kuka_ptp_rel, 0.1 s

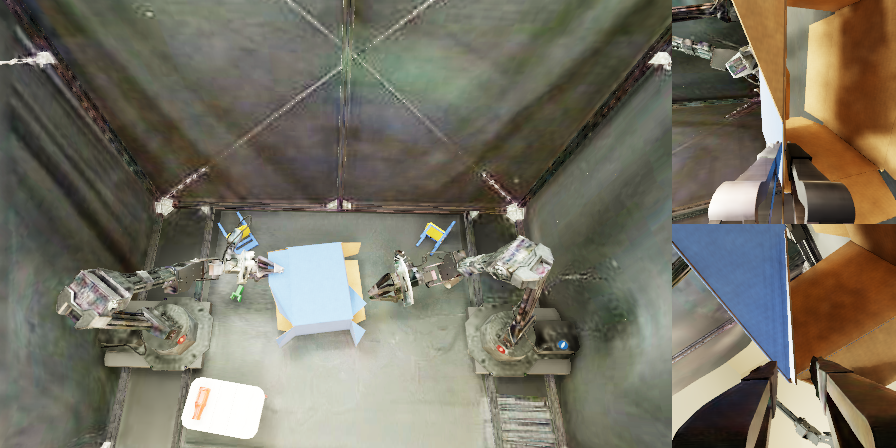R joints -45 16 55 116 74 -45, 101 -91 121, -28 95 -14, -43 -25 -87, 16. L joints 55 -13 69 -120 52 60, 154 171 154, 14 -94 -30, -4 29 -96, 2. Camera -234 23 1239, 44 -1 -90, 2 -100 1

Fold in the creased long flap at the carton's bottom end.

R: PTP_REL {A1 -0.11, A2 -4.02, A3 -0.05, A4 -1.24, A5 -1.74, A6 4.02}
R: GRIP(0.0)
L: GRIP(0.0)
